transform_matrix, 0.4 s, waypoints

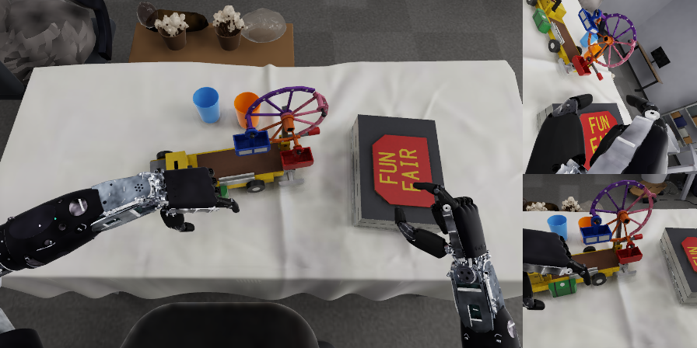R 322 -283 201, 77 60 -22, 51 -38 77, 46, tips 28 7 146, 17 74 142, 2 26 75, -14 30 76, -32 34 79. L 309 64 151, -6 -33 -94, 29 -91 30, 82, tips -16 -4 142, -7 99 136, 6 33 70, 22 35 69, 39 39 69. Camera 112 -23 772, 42 0 -91, -1 -100 0
right matrix: -0.375 0.512 0.773 0.322 0.708 -0.379 0.595 -0.283 0.598 0.771 -0.221 0.201; gripper: 0.046; thumb: 0.028 0.007 0.146; index: 0.017 0.074 0.142; middle: 0.002 0.026 0.075; ring: -0.014 0.030 0.076; little: -0.032 0.034 0.079
left matrix: 0.956 0.287 -0.065 0.309 0.250 -0.910 -0.332 0.064 -0.154 0.301 -0.941 0.151; gripper: 0.082; thumb: -0.016 -0.004 0.142; index: -0.007 0.099 0.136; middle: 0.006 0.033 0.070; ring: 0.022 0.035 0.069; little: 0.039 0.039 0.069

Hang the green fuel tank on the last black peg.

right gripper: 0.050
left matrix: 0.938 0.162 0.307 0.351 0.198 -0.976 -0.088 0.073 0.285 0.144 -0.948 0.100; gripper: 0.089; thumb: -0.016 -0.003 0.142
